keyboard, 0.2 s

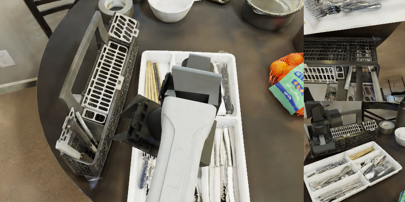R -72 529 247, -51 84 15, -25 2 -97, 49. Camera 759, -1 87 50, 100 1 0

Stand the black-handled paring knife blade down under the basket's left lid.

> r1
